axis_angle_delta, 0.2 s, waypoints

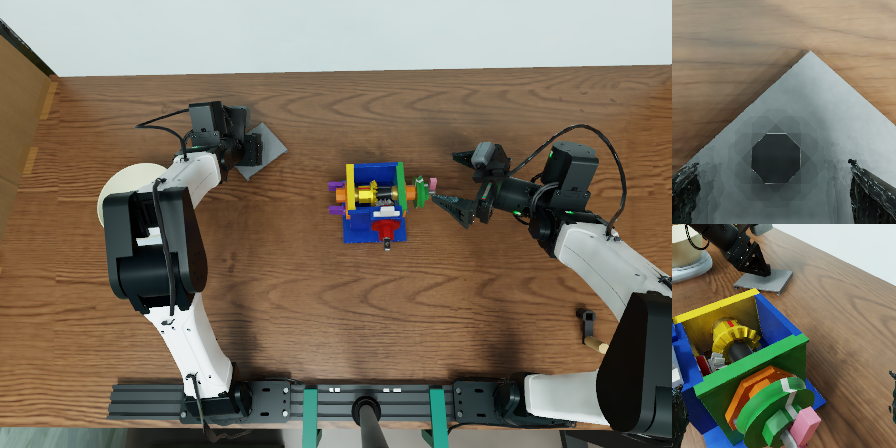R 380 -143 173, 46 85 -28, 88 -48 -2, 92. L 540 275 40, 63 -8 -77, -10 -100 2, 62. Camera 68 33 799, 34 4 -94, 0 -100 -4

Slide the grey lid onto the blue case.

right position: 0.0 0.0 0.0; gripper: 9.2
left position: 1.2 0.0 -0.9; rotation: 0.75 -0.39 0.54 1.2; gripper: 6.2
